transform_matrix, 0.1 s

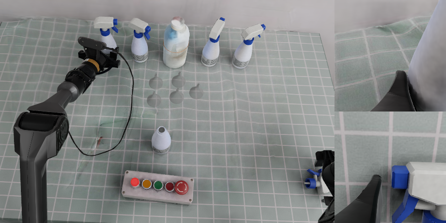R 202 -467 25, 1 -12 -99, -100 1 -1, 96. L 639 198 43, 89 -26 -36, -28 -96 0, 56. Camera -2 3 861, 44 -2 -90, 2 -100 3
right matrix: -0.010 -1.000 0.010 0.202 -0.993 0.009 -0.118 -0.467 0.118 -0.011 -0.993 0.025; gripper: 0.096
left matrix: 0.348 -0.280 0.895 0.639 -0.105 -0.960 -0.259 0.198 0.932 -0.004 -0.363 0.043; gripper: 0.056

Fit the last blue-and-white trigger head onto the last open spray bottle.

right matrix: -0.018 -1.000 0.020 0.203 -0.993 0.015 -0.115 -0.465 0.114 -0.022 -0.993 0.016; gripper: 0.097
left matrix: 0.346 -0.280 0.896 0.639 -0.106 -0.960 -0.259 0.197 0.932 -0.005 -0.361 0.043; gripper: 0.045
